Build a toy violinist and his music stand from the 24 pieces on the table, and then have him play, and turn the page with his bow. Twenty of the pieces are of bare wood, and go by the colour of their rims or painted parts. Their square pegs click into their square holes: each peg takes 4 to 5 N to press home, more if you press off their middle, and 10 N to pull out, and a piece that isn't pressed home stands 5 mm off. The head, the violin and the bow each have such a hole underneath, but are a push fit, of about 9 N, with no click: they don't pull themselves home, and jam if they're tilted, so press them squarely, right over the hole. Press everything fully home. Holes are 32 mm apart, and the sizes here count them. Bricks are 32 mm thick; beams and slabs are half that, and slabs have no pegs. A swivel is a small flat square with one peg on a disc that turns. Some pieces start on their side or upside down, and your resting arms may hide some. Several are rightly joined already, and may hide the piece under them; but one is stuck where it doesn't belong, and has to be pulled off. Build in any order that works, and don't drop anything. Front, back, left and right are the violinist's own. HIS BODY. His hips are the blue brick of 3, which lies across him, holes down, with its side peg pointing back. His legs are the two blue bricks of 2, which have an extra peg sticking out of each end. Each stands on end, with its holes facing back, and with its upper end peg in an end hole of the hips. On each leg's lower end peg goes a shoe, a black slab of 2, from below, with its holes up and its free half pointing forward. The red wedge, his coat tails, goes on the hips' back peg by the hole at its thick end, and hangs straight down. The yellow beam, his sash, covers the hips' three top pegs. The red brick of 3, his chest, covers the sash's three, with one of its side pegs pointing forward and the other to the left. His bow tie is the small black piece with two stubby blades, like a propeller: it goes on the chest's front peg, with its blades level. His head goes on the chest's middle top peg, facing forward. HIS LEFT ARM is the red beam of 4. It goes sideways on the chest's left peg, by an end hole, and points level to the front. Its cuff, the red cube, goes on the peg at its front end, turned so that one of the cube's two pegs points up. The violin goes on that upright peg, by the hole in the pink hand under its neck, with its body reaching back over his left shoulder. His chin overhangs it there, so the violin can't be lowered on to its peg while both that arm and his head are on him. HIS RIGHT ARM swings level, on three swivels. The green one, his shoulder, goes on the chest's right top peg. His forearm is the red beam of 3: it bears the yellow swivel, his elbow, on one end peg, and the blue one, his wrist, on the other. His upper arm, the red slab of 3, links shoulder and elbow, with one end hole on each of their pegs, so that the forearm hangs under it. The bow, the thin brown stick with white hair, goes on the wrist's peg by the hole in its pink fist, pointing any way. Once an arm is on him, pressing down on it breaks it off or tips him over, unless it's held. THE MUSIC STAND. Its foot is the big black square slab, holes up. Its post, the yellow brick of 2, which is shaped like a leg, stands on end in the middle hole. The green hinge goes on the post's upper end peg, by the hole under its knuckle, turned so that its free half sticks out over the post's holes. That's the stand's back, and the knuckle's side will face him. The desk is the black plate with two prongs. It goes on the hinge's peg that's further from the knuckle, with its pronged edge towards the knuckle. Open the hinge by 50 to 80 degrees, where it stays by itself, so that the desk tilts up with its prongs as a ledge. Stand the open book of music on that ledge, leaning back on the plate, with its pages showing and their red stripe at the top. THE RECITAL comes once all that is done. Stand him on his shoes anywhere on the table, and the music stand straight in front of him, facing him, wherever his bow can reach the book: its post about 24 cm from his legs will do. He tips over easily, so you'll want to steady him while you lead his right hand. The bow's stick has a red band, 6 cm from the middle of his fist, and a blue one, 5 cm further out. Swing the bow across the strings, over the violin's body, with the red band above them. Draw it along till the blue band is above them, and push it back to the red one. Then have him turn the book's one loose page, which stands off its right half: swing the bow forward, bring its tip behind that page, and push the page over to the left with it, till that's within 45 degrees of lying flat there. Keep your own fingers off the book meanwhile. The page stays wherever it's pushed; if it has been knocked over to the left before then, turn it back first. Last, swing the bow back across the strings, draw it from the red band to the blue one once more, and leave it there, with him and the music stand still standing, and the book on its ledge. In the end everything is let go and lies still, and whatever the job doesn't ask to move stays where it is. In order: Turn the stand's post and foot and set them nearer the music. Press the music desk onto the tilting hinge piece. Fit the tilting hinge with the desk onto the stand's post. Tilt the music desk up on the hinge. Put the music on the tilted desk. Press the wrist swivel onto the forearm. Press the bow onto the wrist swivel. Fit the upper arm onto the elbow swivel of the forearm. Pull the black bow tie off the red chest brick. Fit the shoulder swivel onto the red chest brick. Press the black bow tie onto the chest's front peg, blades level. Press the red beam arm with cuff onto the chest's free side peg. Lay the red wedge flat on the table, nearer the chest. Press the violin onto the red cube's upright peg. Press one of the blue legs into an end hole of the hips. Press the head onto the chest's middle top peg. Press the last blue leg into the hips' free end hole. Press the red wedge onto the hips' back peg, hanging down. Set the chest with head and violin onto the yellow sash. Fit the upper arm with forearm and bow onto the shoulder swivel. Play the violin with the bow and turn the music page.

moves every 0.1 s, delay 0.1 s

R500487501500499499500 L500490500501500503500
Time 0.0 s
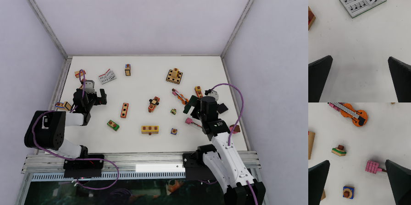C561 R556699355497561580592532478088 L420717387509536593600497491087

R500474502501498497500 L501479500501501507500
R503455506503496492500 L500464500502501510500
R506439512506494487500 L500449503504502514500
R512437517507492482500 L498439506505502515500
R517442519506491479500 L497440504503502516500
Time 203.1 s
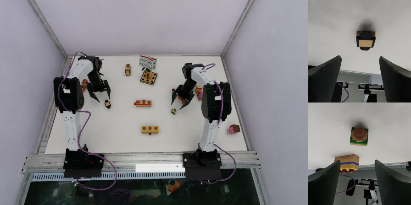C561 R537716366474595481581510442054 L429720378509597477591501540059

R502509503498504490500 L506500499
R502507503499503492500 L505500499
R503504504500502493500 L504500500
R504501505501502495500
R504500505502501495500
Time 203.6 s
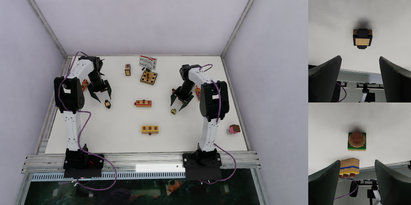C561 R536718365479595478580504439054 L430720378510597477591500542059

R504500505502501496500
R504500505502501496500
R503500505502501496500
R502500504501501497500
hold
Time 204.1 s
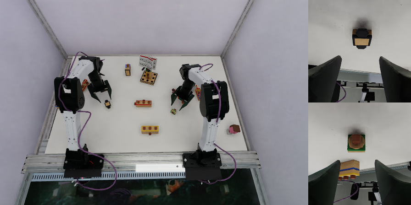C561 R537718366482596479579502439054 L430720378511597477591500542059

hold
hold
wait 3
R497507498 L501505499
R496514496500501500500 L502510497501501500500
R494521495 L503515495
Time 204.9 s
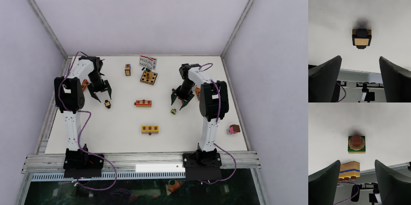C561 R537719367483596480579501438054 L431720378511597477591500542059

R495526494 L504519494
R496522497 L503515495
R497520499 L503513498
R497518500 L502512499
R497517498 L501512498
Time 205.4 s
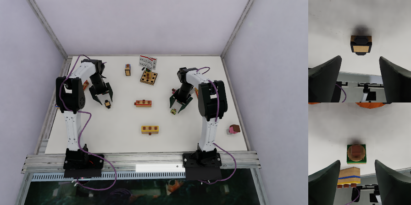C561 R536725365483596479578500438054 L432725376510596476591500541059

R497516497 L501510498
R497513498 L502510499
R498509499 L502511498
R499507499 L502512497
R499506498 L502512496
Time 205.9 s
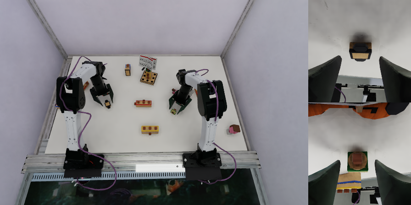C561 R535728365483596480578500438054 L432728376510597476591500541059

R500505497 L501509497
R500505497 L501506498
R499504497 L501505499
R499502499 L501504498
L501504498
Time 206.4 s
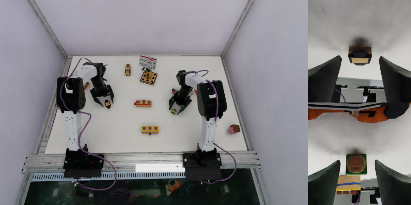C561 R536729364484596479578500438054 L432730376510597477591500541059

L500503498
hold
hold
L500497501
L500497501
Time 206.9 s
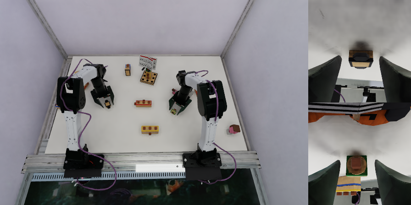C561 R536730364483597480578500438054 L432731375510597476591500541059

L500498501
L500498501
L500498501
L500498501
L500498501
L500498501
R501499500500501501460 L499497501501499500460
R501499501500501501460 L499497501501499500460
R501499501500501501460 L499497500500499500460
R501498502501501500470 L499497500500500500471
R501493502501501500470 L499493499500500500471
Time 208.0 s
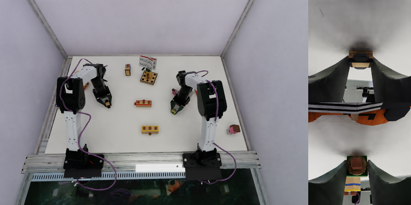C561 R535730364483596479578500438031 L432731375511597478591500542031

R501488501501501500470 L499489499500500500471
R501482501 L499483499
R501476501 L499478499
R501469503 L499474499
R500465505 L499470500
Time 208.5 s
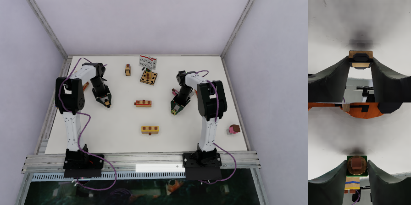C561 R536728363484596478578499437031 L432728375511597478591499542031

R498455507506497504490 L499476501
R497448505509494507490 L499483500
R498455504508494507490 L499490499
R494456504511490509490 L499494499
R490459504513487511490 L499494501
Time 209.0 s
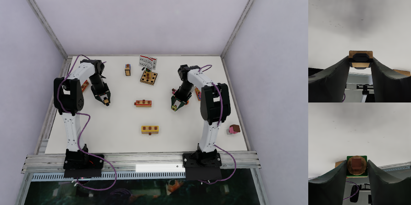C561 R535716364480597483579506440031 L432722375511597478591499542031

R487463506516483513490 L499495501
R484465508519481515490 L499497502
R482469511521480515490
R479474513523480515490
R477480514524479515490
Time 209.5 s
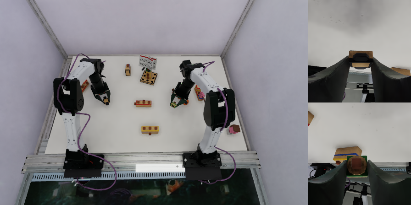C561 R531706365469595493586524454031 L432721375511597478591499542031

R477483513524479515490 L500502500
R478486513524479514490 L500502500
R478487514524479514490 L500502500
R477488515525479514490 L500502501
R476487515526479514490 L500502500
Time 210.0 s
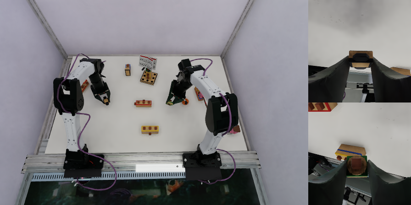C561 R524702366456590504588544479031 L432721375511597478591499542031

R476487516527479514490
R476486516528479514490
R476486517529479514490
R476486517529479514490
R475485517530478513490
